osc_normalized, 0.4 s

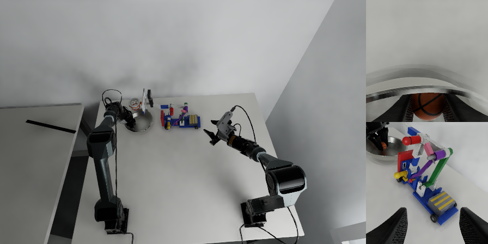R 360 -137 180, 69 61 -39, 71 -67 22, 56. L 523 286 25, 28 -14 -95, 88 43 20, 31. Camera -187 15 1029, 57 -2 -82, -4 -100 -1

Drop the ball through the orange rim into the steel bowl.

[0.000, 0.000, 0.000, 0.000, 0.000, 0.000, -0.20, -0.068, 0.057, 0.210, 0.026, -0.005, -0.045, 1.00]
